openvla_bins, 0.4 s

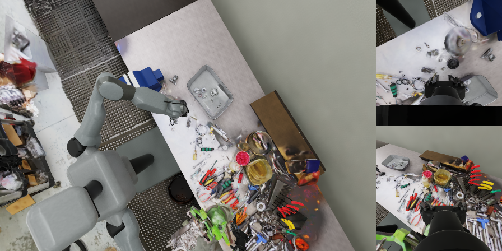R 319 559 1027, 32 -41 86, 84 55 -6, 89. L -15 -105 1250, 18 -3 98, -9 -100 -2, 40. Camera 1325, 0 -7 -100

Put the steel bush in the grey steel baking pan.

128 128 128 128 128 128 255 81 189 124 114 104 134 114
